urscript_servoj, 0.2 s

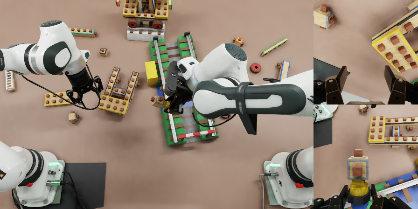R joints 51 -5 13 -142 46 153 -55, 211 -17 213, -12 48 -87, 97 -12 -20, 45. L joints -33 -9 3 -152 -23 124 -49, 256 300 135, -40 -16 -90, 55 -83 -9, 66. Camera -93 19 1035, 35 1 -94, 0 -100 -1
servoj([0.8893, -0.0945, 0.2255, -2.4706, 0.8099, 2.6711, -0.9548]) # right
rq_move(126) # right
servoj([-0.5755, -0.1553, 0.0560, -2.6471, -0.3954, 2.1601, -0.8484]) # left
rq_move(64) # left

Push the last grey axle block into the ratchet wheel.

servoj([0.8893, -0.0945, 0.2255, -2.4706, 0.8099, 2.6711, -0.9538]) # right
rq_move(241) # right
servoj([-0.5412, -0.1211, 0.1078, -2.6619, -0.3640, 2.1408, -0.6445]) # left
rq_move(62) # left
